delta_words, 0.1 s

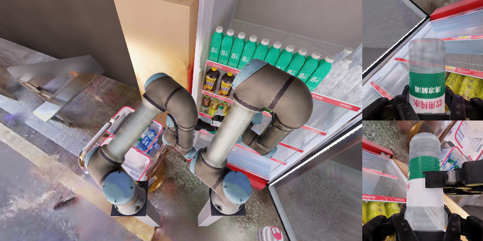R 228 1050 663, -47 77 44, -87 -48 -10, 60. L 209 1075 627, 85 51 16, -46 55 70, 60. Camera 1009, 0 85 53, 100 0 0

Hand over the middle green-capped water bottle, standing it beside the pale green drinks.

R right 0 close 39 L tipaway 0 close 32
